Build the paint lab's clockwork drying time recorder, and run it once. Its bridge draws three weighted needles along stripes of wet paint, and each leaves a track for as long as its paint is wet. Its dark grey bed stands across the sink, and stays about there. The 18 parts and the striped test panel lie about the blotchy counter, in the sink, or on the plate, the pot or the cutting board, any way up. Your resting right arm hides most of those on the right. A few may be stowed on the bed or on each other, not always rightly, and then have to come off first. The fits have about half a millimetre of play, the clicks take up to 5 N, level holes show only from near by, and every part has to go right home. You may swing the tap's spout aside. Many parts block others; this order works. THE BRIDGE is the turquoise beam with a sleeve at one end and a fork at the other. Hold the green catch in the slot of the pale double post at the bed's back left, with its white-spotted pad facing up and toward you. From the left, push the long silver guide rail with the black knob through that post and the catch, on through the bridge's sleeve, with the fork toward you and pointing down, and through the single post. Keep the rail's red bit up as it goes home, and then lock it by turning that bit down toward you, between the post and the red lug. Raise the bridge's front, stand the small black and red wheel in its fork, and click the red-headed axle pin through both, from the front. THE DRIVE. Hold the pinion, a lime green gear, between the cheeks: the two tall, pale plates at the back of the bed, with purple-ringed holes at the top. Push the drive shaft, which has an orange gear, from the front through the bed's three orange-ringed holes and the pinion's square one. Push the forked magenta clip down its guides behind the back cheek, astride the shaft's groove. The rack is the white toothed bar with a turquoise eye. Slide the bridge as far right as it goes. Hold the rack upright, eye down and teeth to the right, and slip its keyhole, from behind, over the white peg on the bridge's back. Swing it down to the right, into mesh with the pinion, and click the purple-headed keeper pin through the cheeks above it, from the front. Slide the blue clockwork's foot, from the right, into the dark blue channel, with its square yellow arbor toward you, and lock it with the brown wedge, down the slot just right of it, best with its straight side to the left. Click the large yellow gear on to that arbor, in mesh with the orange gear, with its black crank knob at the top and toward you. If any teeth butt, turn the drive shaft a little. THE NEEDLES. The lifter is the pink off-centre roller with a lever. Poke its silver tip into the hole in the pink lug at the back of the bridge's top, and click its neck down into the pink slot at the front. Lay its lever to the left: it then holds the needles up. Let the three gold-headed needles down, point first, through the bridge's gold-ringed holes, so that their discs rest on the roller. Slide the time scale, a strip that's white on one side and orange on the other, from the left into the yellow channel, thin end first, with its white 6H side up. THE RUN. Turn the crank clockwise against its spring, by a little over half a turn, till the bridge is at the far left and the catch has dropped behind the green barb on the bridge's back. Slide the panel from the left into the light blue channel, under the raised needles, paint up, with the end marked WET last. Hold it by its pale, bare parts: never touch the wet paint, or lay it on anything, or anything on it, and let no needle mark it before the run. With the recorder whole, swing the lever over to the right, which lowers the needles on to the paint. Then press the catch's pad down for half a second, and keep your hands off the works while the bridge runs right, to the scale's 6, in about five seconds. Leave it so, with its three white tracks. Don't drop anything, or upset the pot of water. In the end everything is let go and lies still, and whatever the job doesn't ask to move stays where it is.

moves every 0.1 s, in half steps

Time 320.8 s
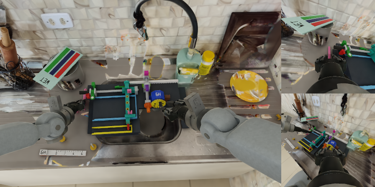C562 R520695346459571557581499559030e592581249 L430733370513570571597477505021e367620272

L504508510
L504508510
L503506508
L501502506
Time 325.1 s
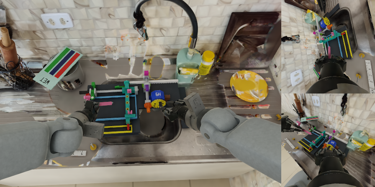C562 R520695346459571557581499559030e592581249 L457696345514574566479568430014e403571256

L519500503506550546490
L516502501508548545490
L518500501508550545490
L518502499506550546490e525496504
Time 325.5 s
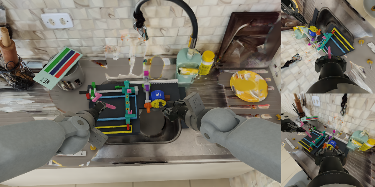C562 R520695346459571557581499559030e592581249 L462697345514575565433555450014e418566254

L515500503508550545490e510502508
L521502502508550543490
L520504500508550545490
L517500503508550545490e524498500
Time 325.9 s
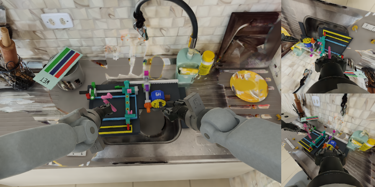C562 R520695346459571557581499559030e592581249 L466697345513575564406529485014e426565254

L514500502508550545490e503502506
L520500500507550541490
L518504499506552544490
L515500503508552545490e513500502
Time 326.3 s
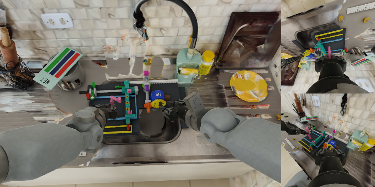C562 R520695346459571557581499559030e592581249 L470697346513576563403496525014e431565253

L515498503508550543490e492504510
L518500501507550541490
L517500503507552541490
L516500501508552543490e492504510
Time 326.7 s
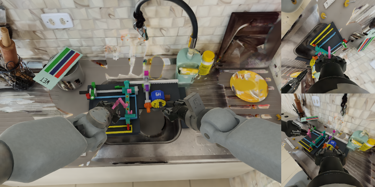C562 R520695346459571557581499559030e592581249 L473696346513577562426466558014e431565254

L516500501508552543490e486506513
L518500501507552541490
L518500501507552539490
L514498502507552541490e491504508
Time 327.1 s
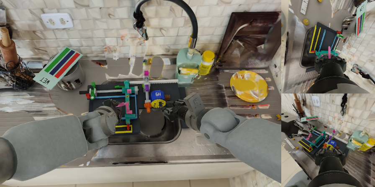C562 R520695346459571557581499559030e592581249 L477696346513578561469444577014e431566255

L513498502507552541490e486506511
L516500501507552539490
L516500501507552541490
L513498502508552543490e494504509
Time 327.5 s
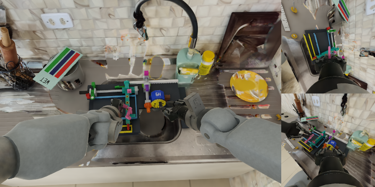C562 R520695346459571557581499559030e592581249 L480696346513579560520438576014e431566256

L515496503507554541490e488506510
L516498501507552537490
L516498501507552537490
L513498502507554541490e493504507
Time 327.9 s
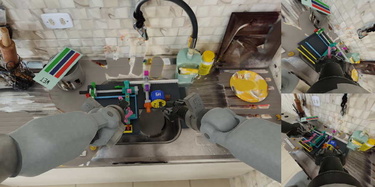C562 R520695346459571557581499559030e592581249 L483696346513579559566448555014e431566257

L514496502507554541490e488506510
L516498499507554539490
L516500501507552537490
L511502502507550537490e494508513
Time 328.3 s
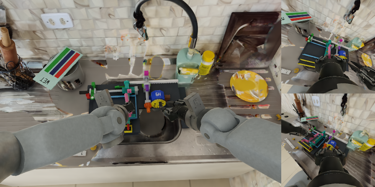C562 R520695346459571557581499559030e592581249 L486696345513580559594471520014e431567258

L509524506502530522490e484522537
L506546509499510508490
L503534506
L500512502e491510516
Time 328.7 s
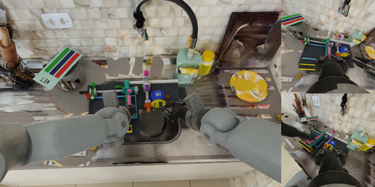C562 R520695346459571557581499559030e592581249 L487701346512581558597478511014e431571264

Le485506509
hold
hold
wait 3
L501500504501500496490
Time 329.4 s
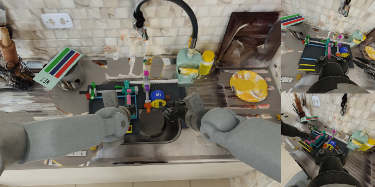C562 R520695346459571557581499559030e592581249 L487701347513580558597477510014e429572265

L501500508503500491490
L497504509501500492490
L497506505501500494490e467514518
L496504503e474512513
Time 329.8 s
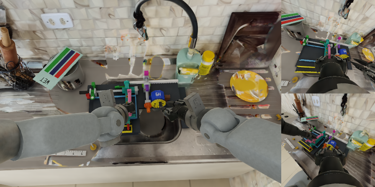C562 R520695346459571557581499559030e592581249 L488701349517579560595472510014e425573267

L499504496
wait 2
L500502500
L499502504
L499502506
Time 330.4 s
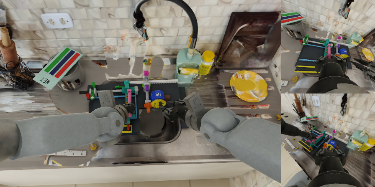C562 R520695346459571557581499559030e592581249 L488702349517579559595472510014e424574268

L497500509
L497500509
L498500511502500500490
L498502511504500501490
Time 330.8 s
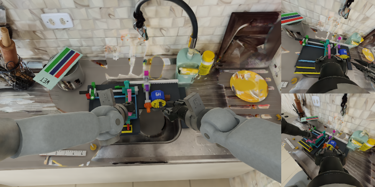C562 R520695346459571557581499559030e592581249 L488702350517578560595472510014e424574268

L498502511
L499502506
L501500504
hold
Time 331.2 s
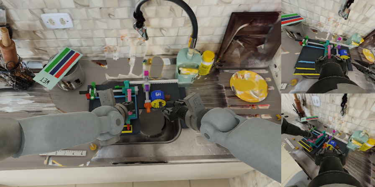C562 R520695346459571557581499559030e592581249 L487702351517578561596472509014e424575269

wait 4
L500502500504500499490
L502504498
L501504496506498499490
L501504496506498499490
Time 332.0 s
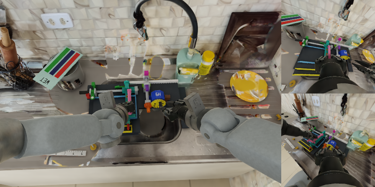C562 R520695346459571557581499559030e592581249 L487703351517576563595471509014e425575269

L501506494506500501490
L501506494506500501490
L501506494506502501490
L501508496508502501490
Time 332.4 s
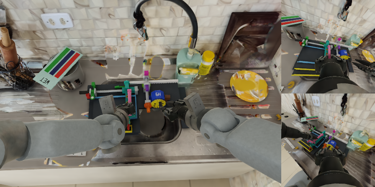C562 R520695346459571557581499559030e592581249 L488703351516572567595471508014e427575270

L499510496508500501490
L499510494506500501490
L499510494506500501490
L499510494506502501490
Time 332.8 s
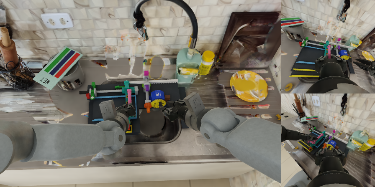C562 R520695346459571557581499559030e592581249 L488704351516568571595471506014e429576271

L499510494
L499508494e514498498
L501506494e514498498
L499506494
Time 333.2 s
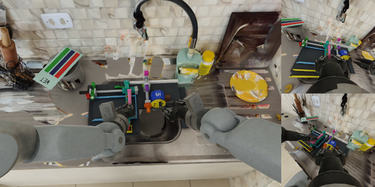C562 R520695346459571557581499559030e592581249 L488704351516567572595471506014e431576271

L499506494
L499506494
L499506494
L499506494
L499504496500500500518
L500502498500500500518
L500502498500500500515
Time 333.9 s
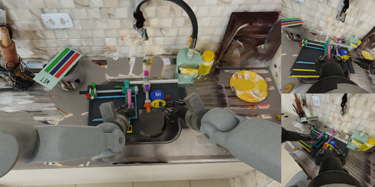C562 R520695346459571557581499559030e592581249 L488705351517568572595471505028e431576271

L498500500500500500505
hold
hold
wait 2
R510500498501496494493 L497492492500500500491
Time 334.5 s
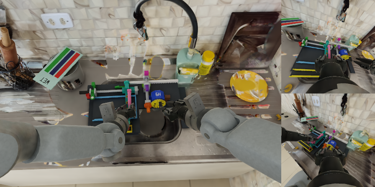C562 R520695346459571557580498559029e591580249 L488705350517568572595471505029e430576271

R518498499504490487493 L495484485500500500491
R541496503507480468494 L488468468500498498493
R558496504510472454500 L481458452499496496500
R570494508511466447500 L451460454492482477500
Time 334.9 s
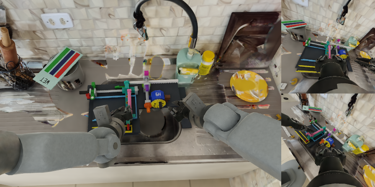C562 R528695346468577555565476572023e585575247 L484698344517568572594466509022e423572264

R576498505509464446500 L424466461483468462500
R585502507504464444500e460474495 L426478472480460455500e373506461
R587506507502462445500e462480501 L449488476479458451500e392520472
R589508509501460447500 L456494483480456453500
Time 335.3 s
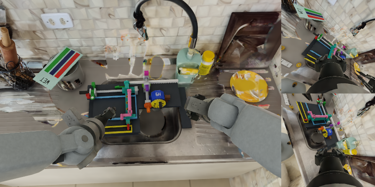C562 R545697346486585551527454585022e576570247 L470693340520571567571442541022e398574257

R590512504497458448500 L459494487480456455500
R592518504493458446500 L467496485480456453500
R594520504491458447500 L469496487478456453500
R596524503487458449500e480506534 L471498487478456455500e439532474
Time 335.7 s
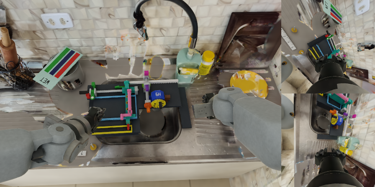C562 R564701347505589545479457588022e565567252 L463692337523575562530433568022e378584253

R600526503483458450500e492514536 L474496490478454457500e452526472
R596528505480458455500 L472496491477454459500
R600530503478456455500 L470496493476452457500
R604530502476458455500e494524548 L473498495476452457500e463524472
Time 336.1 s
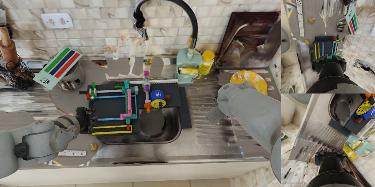C562 R585706347523590536440484578022e562570261 L456693335526578557483445582022e367591248

R604532502474458454500e507530550 L474500492477452459500e476510470
R598534503470458459500 L471496497477452461500
R600534501467458461500 L473500495475452462500
R604530504465460462500e506542556 L471500497475450464500e485508474
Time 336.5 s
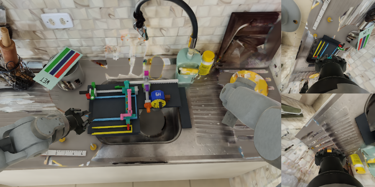C562 R606712348541588526418522553022e561577272 L451693333529580552441472576022e361596242

R604530502462460460500e516548554 L473500497475450464500e493496473
R600534503459462465500 L471500497473450464500
R600534501456462467500 L471500497473448464500
R602528504456462467500e507562554 L471500499474448466500e492502479
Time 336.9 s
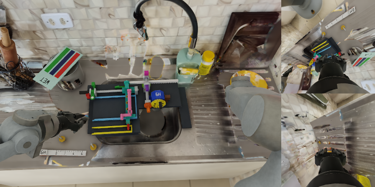C562 R627718348557581515418555515022e562588283 L445694331532582547413506550022e359597238

R600526503454464468500e511566551 L473502497472450466500e497496480
R592528502454470471500 L469502497472448470500
R588524503455472473500 L471500499472448468500
R563514503468480481500 L473502497472448470500
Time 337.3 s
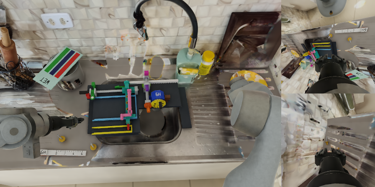C562 R645723348570572505431569477022e562600292 L440696329535584541407534510022e358598234

R541508503482488489500 L469502499470446471500
R519502503491494494500 L471502497470448471500
R506500499e485506509 L469502497471448473500
Re483502505 L469504495469446473500
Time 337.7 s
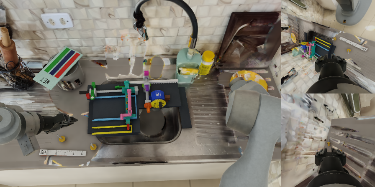C562 R648723349572569503435570470022e561604295 L434697326538585536421550465022e356599231

L469504497469446473500
L467504498469446475500
L467506498470446477500
L465506496468446477500
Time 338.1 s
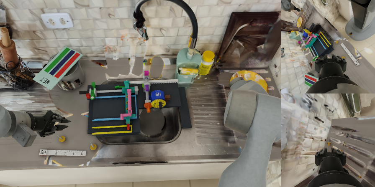C562 R648723349572569503435570470022e560604295 L429699324540586531453548426022e354601229

L464508494466446478500
L461510497468446477500
L460512495468446479500
L456516492466444480500e492512491
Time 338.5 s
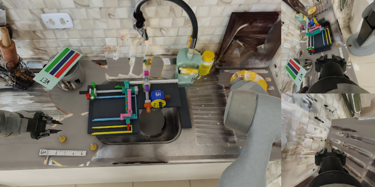C562 R648723349572569503435570470022e560604295 L421701322543587525494531405022e352605227

L454516492464444482500
L441538488467448484500
L435554487469454485500e473554484
L440558484476466488500e471562485
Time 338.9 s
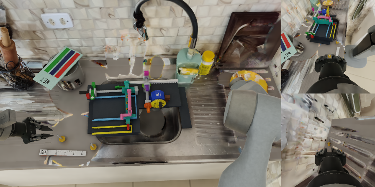C562 R648723349572569503435570470022e560604295 L410710318545587520530506405022e349610225

L454548492486476492500
Re490500504 L475528496493488497500
Re490500504 L492506501
L499496504
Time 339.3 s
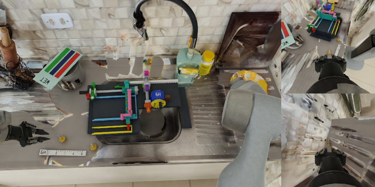C562 R648723349572569503435570470022e559604296 L406715317546587519537501407022e347615224

L500496502
L500496502
hold
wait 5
R512508500
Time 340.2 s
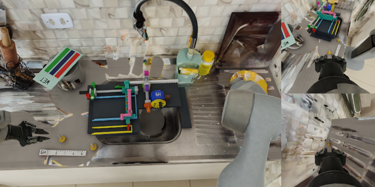C562 R648723349572569503435570470022e559605296 L406714318546587519537501407022e347615224

R522518498
R536528496
R538530497
R534526498
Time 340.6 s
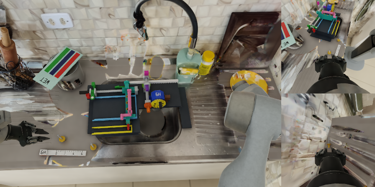C562 R654729348572569503435570470022e562609297 L406714318546587519537501407022e347615224

R522514500
R518510501
R519510503
R518512501e499518508
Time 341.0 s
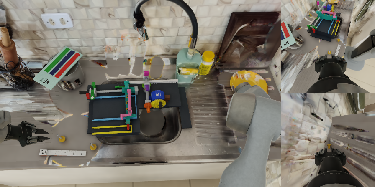C562 R657732348572569503435569470022e564613298 L406714318546587519537501407022e347615224

R516510499e497516507
R513506502
R511506504
R513508502
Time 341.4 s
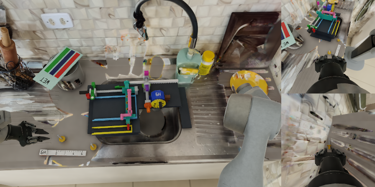C562 R659733348572569503435570470022e564615299 L406714318546587519537501407022e347615224

R514508500
R508504501
R504500501
hold
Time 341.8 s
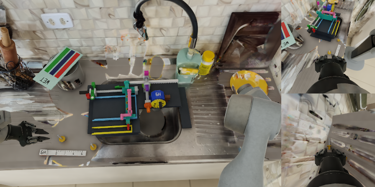C562 R660734348572569503435570470022e565616299 L406714318546587519537501407022e347615224

hold
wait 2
R502500500500500500478
R502500500500500500478
R500500500500500500488
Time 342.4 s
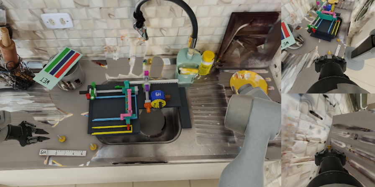C562 R661734348572569503435570470011e565616299 L406714318546587519537501407022e347615224

R500500500500500500490
R500500500500500500490
R500500500500500500490
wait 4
R500484500
R500466500
R480442503501496504490
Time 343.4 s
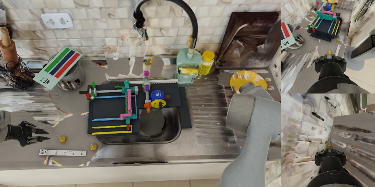C562 R660730348572570503434569470011e564612297 L406714318546587519537501407022e347615224

R458430505503492508490
R417438511507486517490
R383454506508482525490
R365458505509480529490
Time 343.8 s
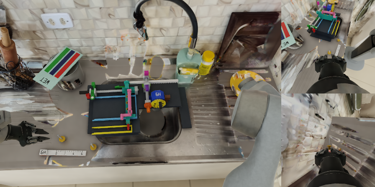C562 R643720350561578514429561466011e561595289 L406714318546587519537501407022e347615224

R361456506509480529490
R363454508509480527490e510418421
R363452508508480525490e524428417
R361454508509482527490
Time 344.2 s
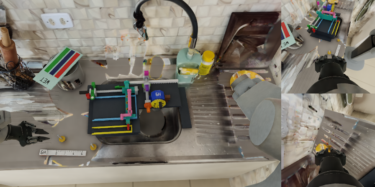C562 R616711352542587526424550458011e562579274 L406714318546587519537501407022e347615224

R363454508509482527490
R366450509509480527490e522458427
R366448509508480525490e530466428
R365450507509482527490
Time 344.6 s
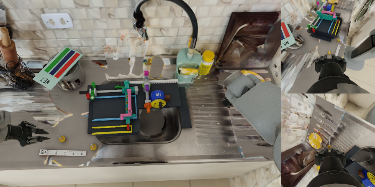C562 R588701354521591536422538451011e565571261 L406714318546587519537501407022e347615224

R365450507509482527490
R366450509511480527490
R366452509510480525490e527490459
R365454505508480525490e529496467
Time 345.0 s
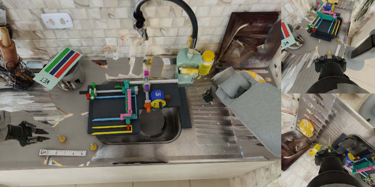C562 R561692356499590543423527442011e568568252 L406714318546587519537501407022e347615224

R363454506509480527490
R363454508509480529490
R363458508509478529490
R363462508509478529490
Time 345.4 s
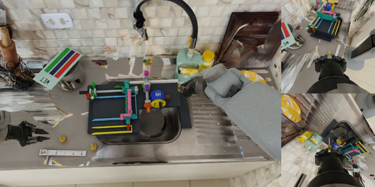C562 R533683359475584547428516432011e572569250 L406714318546587519537501407022e347615224

R361466506509478531490
R361476504510476533490
R361482504510474533490
R361494504511472537490
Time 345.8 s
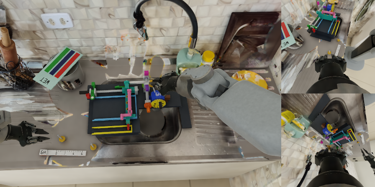C562 R504678361447571547439507421011e576574257 L406714318546587519537501407022e347615224

R361502506511472539490
R379530503511472539490
R391546503511472539490
R449564501504484522490
